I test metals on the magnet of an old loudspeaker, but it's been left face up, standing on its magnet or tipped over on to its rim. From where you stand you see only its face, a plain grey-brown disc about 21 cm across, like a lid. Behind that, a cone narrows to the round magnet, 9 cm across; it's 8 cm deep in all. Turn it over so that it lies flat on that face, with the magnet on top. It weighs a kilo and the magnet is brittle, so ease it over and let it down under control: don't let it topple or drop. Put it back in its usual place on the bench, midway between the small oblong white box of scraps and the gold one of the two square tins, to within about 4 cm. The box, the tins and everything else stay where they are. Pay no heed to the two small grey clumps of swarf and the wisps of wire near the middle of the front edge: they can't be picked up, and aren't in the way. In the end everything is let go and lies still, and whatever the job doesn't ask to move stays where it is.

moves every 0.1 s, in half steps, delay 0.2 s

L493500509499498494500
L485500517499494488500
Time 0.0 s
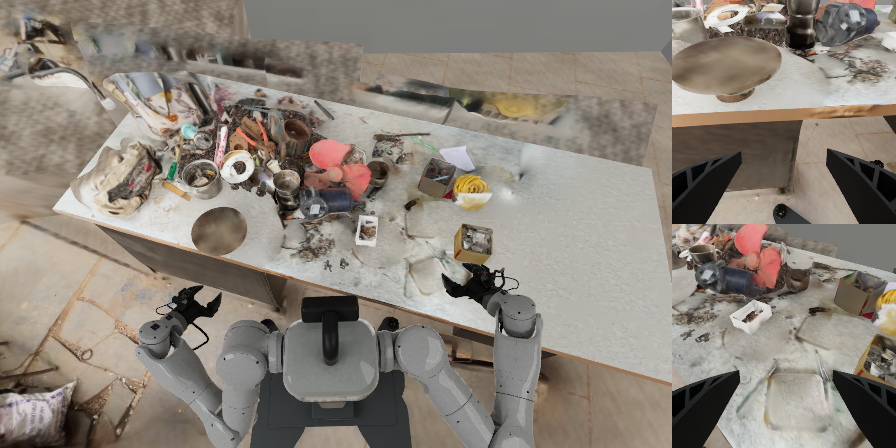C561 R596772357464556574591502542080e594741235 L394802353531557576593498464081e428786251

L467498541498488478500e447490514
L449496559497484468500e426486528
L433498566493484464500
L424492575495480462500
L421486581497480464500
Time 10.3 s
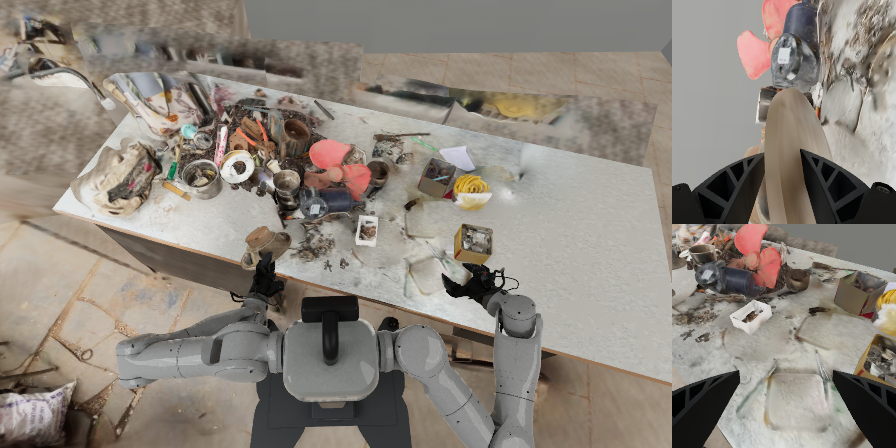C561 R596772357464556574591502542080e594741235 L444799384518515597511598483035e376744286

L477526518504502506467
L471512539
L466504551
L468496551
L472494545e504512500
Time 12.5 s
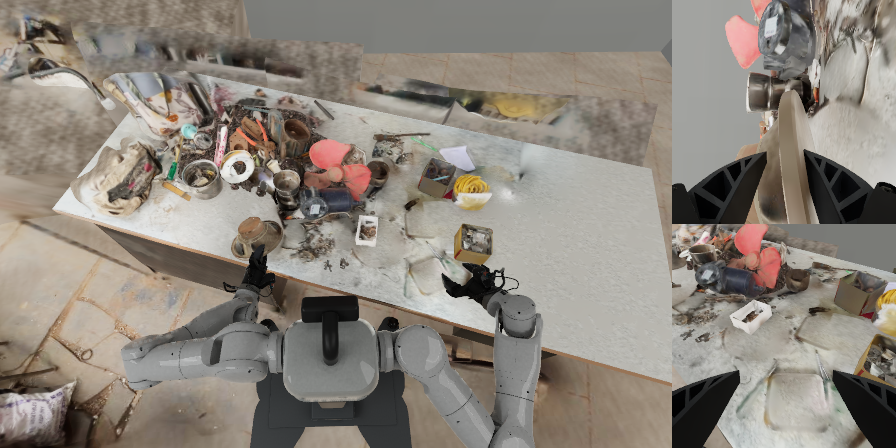C561 R596772357464556574591502542080e594741235 L435805395517515597506598484049e378749286

L516508501476490504506
L520514502474490504500
L522520502474490504500
L522522502478490504500
L520526500478492504500
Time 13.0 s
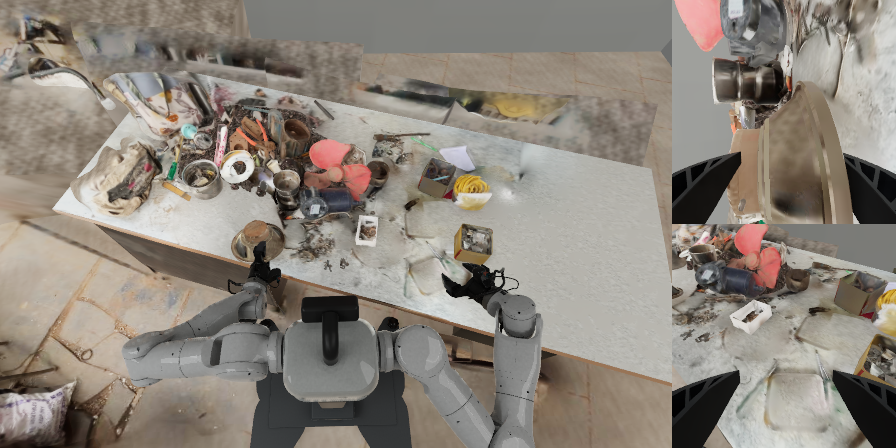C561 R596772357464556574591502542080e594741235 L436810395504538593502593462081e378750289

L520528500478492502500
L518522502486494501500e517536513
L516520503492496501500e517534507
L508520497494498501500
L508516495
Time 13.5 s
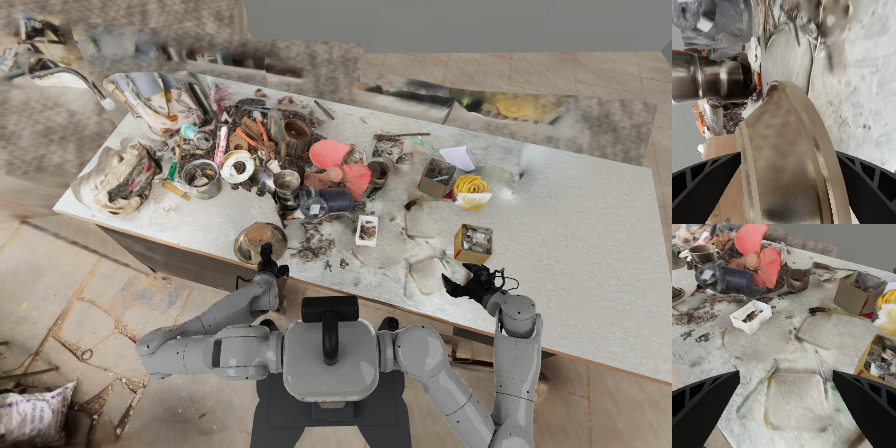C561 R596772357464556574591502542080e594741235 L439816396495553585503585447081e382758293

L506514496
L505514494
L509510489e507516483
L513506485e508516481
L516506479
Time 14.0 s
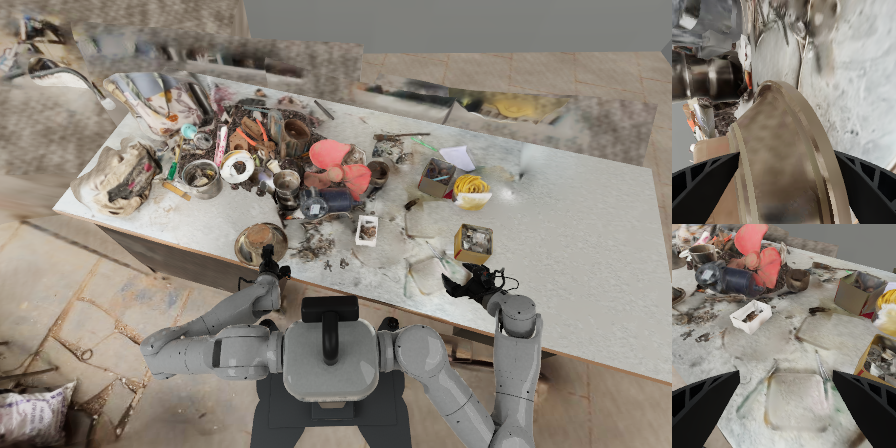C561 R596772357464556574591502542080e594741235 L439819395494554584503584446081e383761293

L518504476
L518502476
L520502474
L520502476e508516479
L520502478e512518475
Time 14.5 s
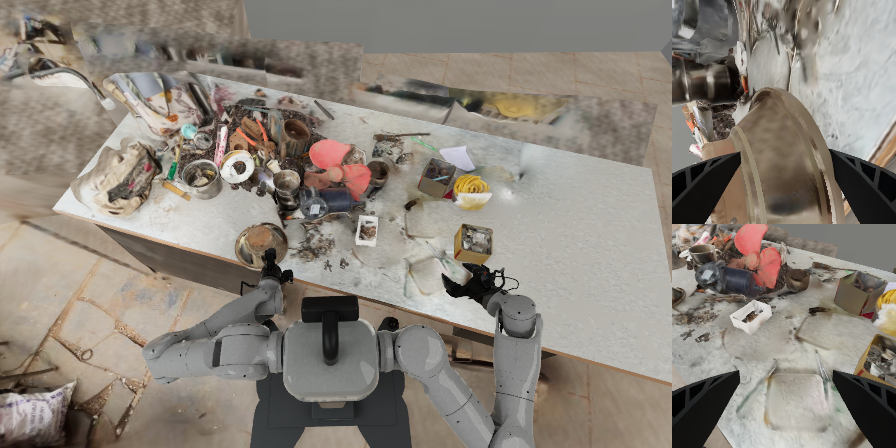C561 R596772357464556574591502542080e594741235 L442820391494555584503584446082e384764290

L514514477496500496500
L509514485
L505510492
L503512492
L503512492
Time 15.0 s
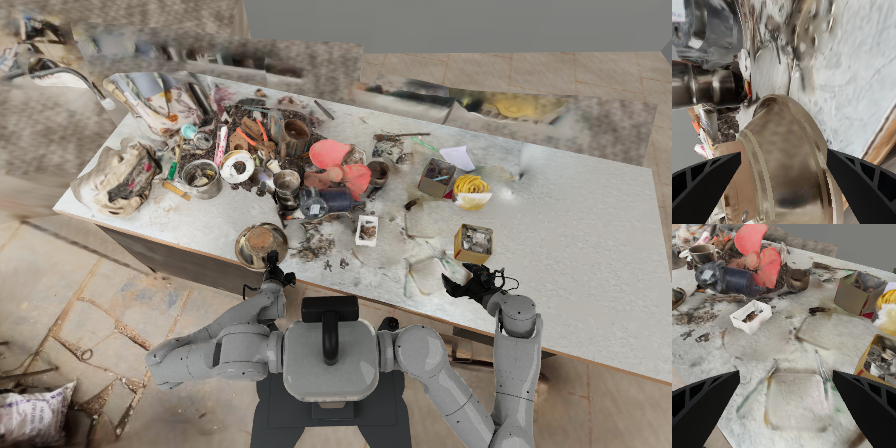C561 R596772357464556574591502542080e594741235 L444819389494553585503585447081e386766287

L505512490
L505512490
L505512492
L505510492
L503510490
L503512490
L505512492
L505510492
L503510492
L503512490
L505512490
L505498490490504499488
L503484488486504499488
L486458501476508500493
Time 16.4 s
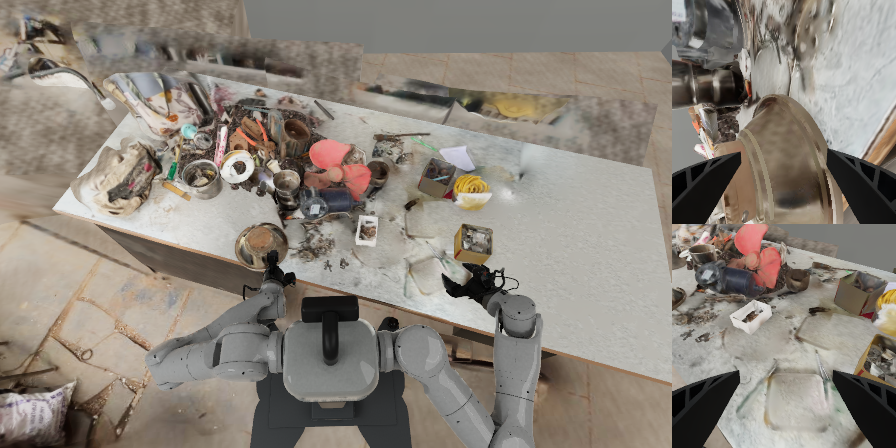C561 R596772357464556574591502542080e594741235 L444819389495554584503584446078e385765288

L473444510464514497500
L449432532464514499500e470428521
L437442539462514499500e484450521
L429458542462512497500
L424460549462510499500
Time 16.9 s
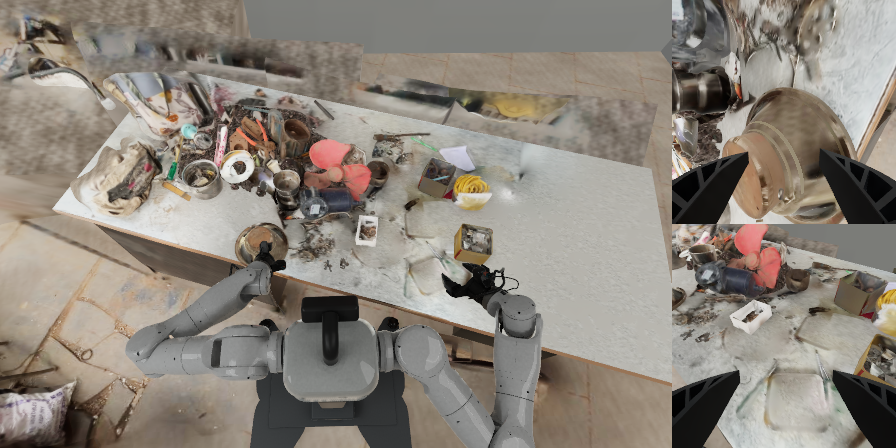C561 R596772357464556574591502542080e594741235 L440809390503573568499568427069e379752293

L426470550460510499500
L436472554459512495500
L442482553457512494500
L446488555457514494500
L464504547459514495500e531416610
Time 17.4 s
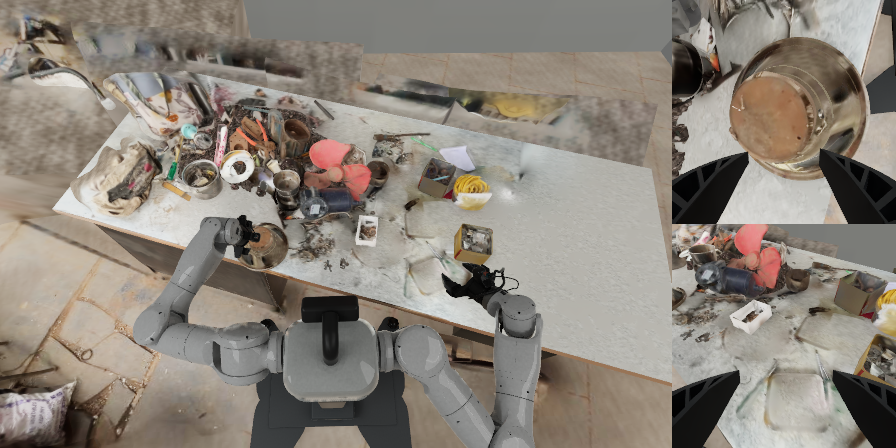C561 R596772357464556574591502542080e594741235 L420802402512595530489531406069e382750310

L463506541464510499500
L476506528476506500500
L491506515486504503500
L502510498490504501500
L501508492494502501500
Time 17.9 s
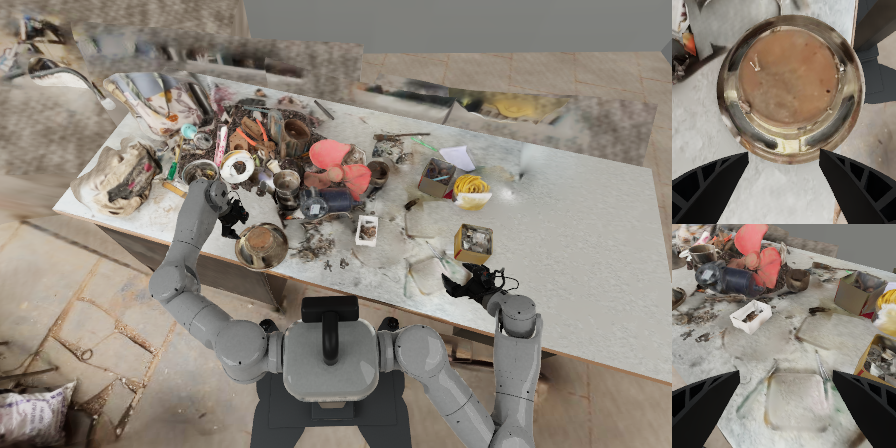C561 R596772357464556574591502542080e594741235 L412804411518598500480504402069e391738332

L497504492
L497506492
L499506492
L499508490
L499508490
L499506490
L499506490
L499508490
L499508490
L499506490
L499506490
L501516490
L501524490
L507538485494500502500
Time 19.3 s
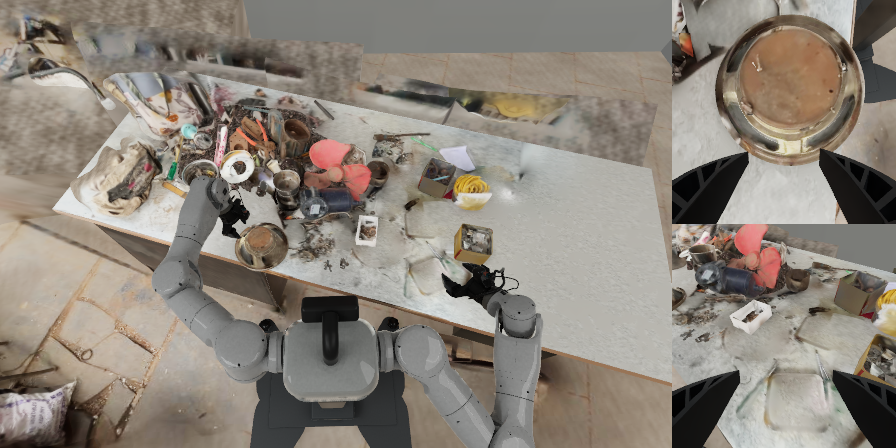C561 R596772357464556574591502542080e594741235 L412804412518598498479502402069e393736335

L513546483492500503500e504498506
L524540480494502501500e502492504
L524522480
L527510482
L524510480
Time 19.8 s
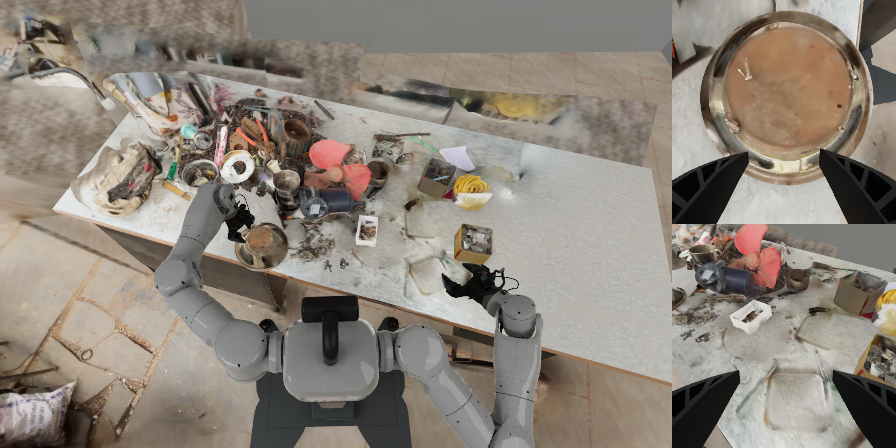C561 R596772357464556574591502542080e594741235 L416811410517598496480500402069e393736335

L526510480
L528510478e498484500
L536508477e500482502
L540504477
L550504474496504498500
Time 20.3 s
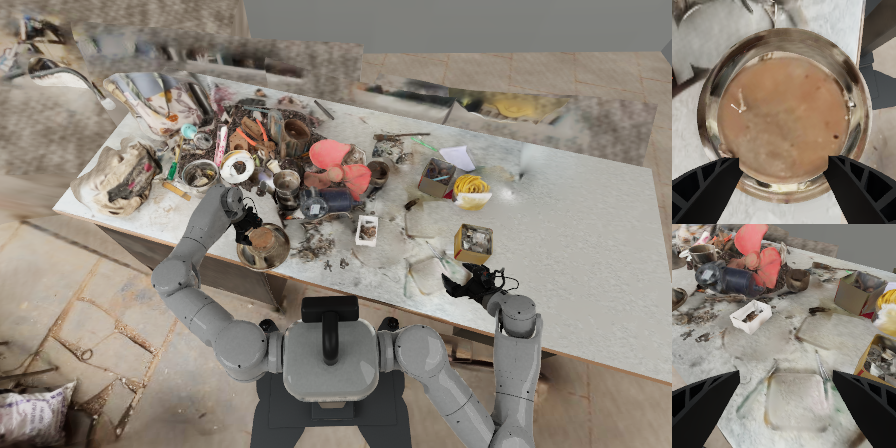C561 R596772357464556574591502542080e594741235 L423812408517599497480500402069e392735335

L558506471496504496500
L573506466493502493500
L583506463493502491500
L595508458493504489500
L599508456495504486500e507502507
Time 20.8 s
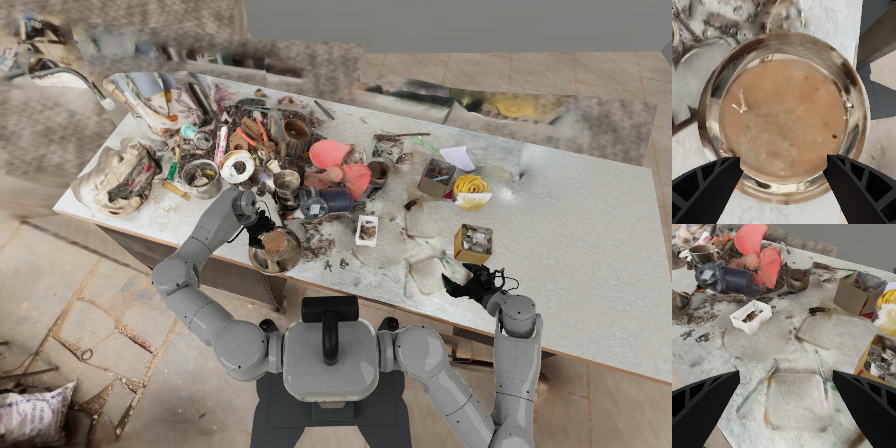C561 R596772357464556574591502542080e594741235 L437812403520598496481500402069e392734335

L600508453493504485500e509504507
L594504454493504485500
L595506456493504483500
L596506452492504481500
L596508452492504481500
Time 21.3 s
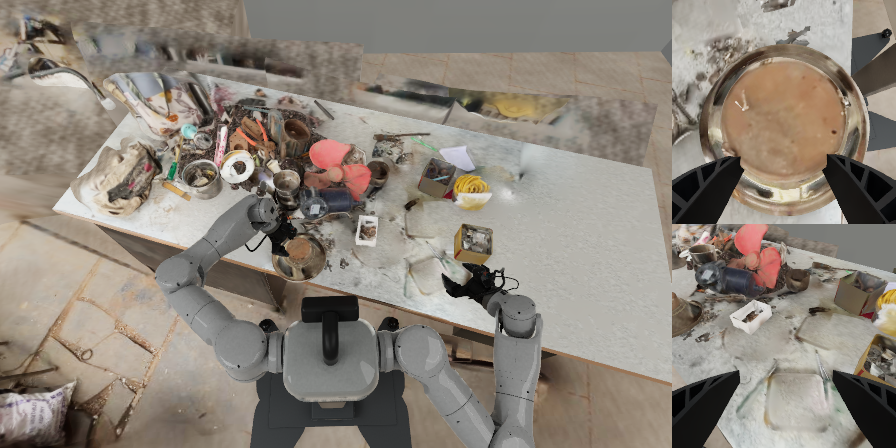C561 R596772357464556574591502542080e594741235 L461812396532595494481500402069e394736337

L596508450490504479500
L594508452490504479500
L594508450492504479500
L594506452492504477500e520552500
L594508450490504477500e526558500
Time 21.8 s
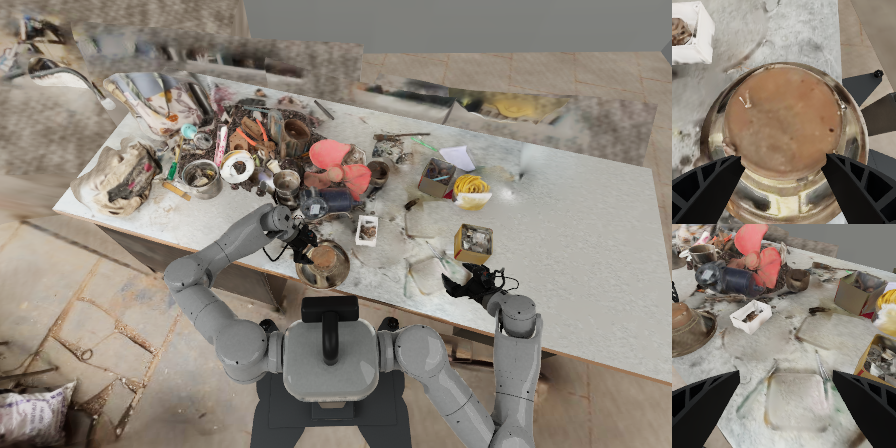C561 R596772357464556574591502542080e594741235 L484811388549587491480501402069e398742338

L594510454490502477500
L594508454490502477500
L591506456490498479500
L589504458492494481500
L585506461494490480500
